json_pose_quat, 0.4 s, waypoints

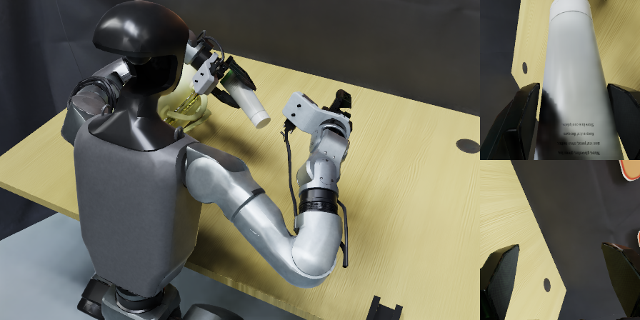R 291 -221 281, 93 31 -19, 30 -36 88, 63. L 315 -12 226, 14 -78 -60, -32 54 -78, 51. Camera -469 -449 818, 66 37 -65, 49 -87 0
{"right": {"position": [0.291, -0.221, 0.281], "rotation": [0.249, 0.581, 0.508, 0.585], "gripper": 0.063}, "left": {"position": [0.315, -0.012, 0.226], "rotation": [0.010, 0.178, -0.878, 0.445], "gripper": 0.051}}

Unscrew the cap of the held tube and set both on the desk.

{"right": {"position": [0.301, -0.186, 0.284], "rotation": [0.390, 0.369, 0.607, 0.586], "gripper": 0.061}, "left": {"position": [0.318, -0.045, 0.257], "rotation": [0.193, 0.478, -0.650, 0.559], "gripper": 0.010}}
